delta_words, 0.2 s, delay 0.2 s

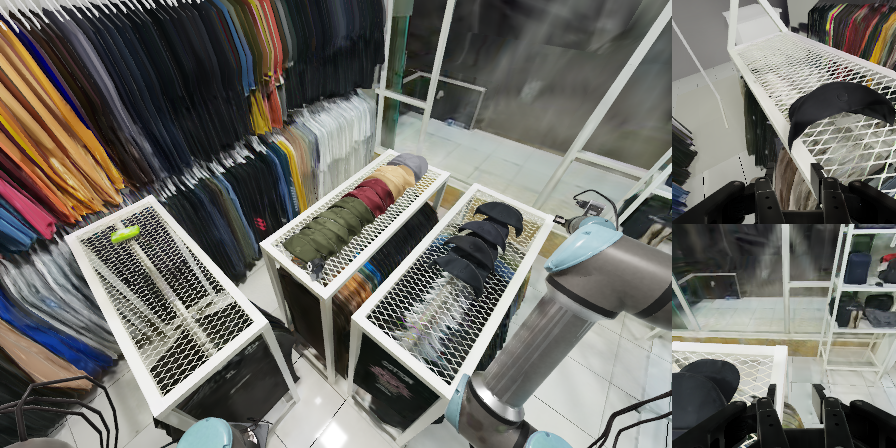R 845 781 724, 47 62 63, 79 2 -61, 41. L -545 841 -325, -64 67 -38, -36 18 91, 41. Camera 955, -1 72 69, 100 2 0

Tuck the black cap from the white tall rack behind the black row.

R right 0 close 1 L left 25 down 30 near 15 tipnear 3 cw 1 tipleft 3 close 1
